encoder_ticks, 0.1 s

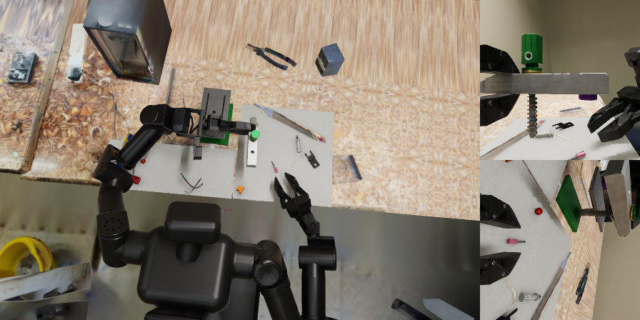R joints 56 -26 -42 -152 -36 26 30, 326 -266 56, 80 47 -38, 52 -85 3, 35. L joints -54 26 -44 -87 -25 -47 -31, 454 -130 199, 7 -99 -13, 6 14 -99, 26. Camera -20 -146 1445, 28 3 -96, 13 -99 0
2689,1757,1575,317,1633,2341,2385,35,1431,2342,1547,1056,1758,1517,1696,26

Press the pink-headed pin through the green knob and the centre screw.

2700,1760,1587,327,1641,2320,2382,34,1431,2342,1547,1056,1758,1517,1696,0
